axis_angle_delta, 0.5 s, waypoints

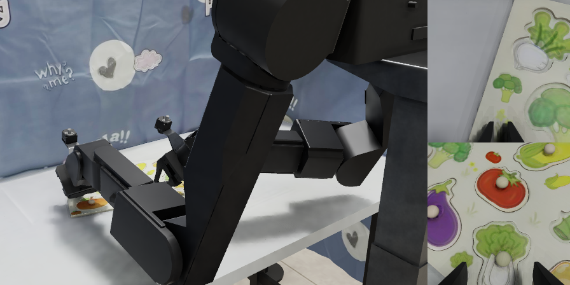R 425 111 43, 68 24 -70, 33 -94 0, 47. L 532 274 18, 69 -1 -72, -1 -100 0, 10. Camera -411 609 510, 74 -56 -37, -60 -80 0

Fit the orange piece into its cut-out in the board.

right position: 2.9 -4.8 1.6; rotation: -0.08 -0.03 1.00 6.6; gripper: 4.8
left position: -0.4 0.0 -0.8; rotation: -0.25 0.97 0.00 1.5; gripper: 1.0
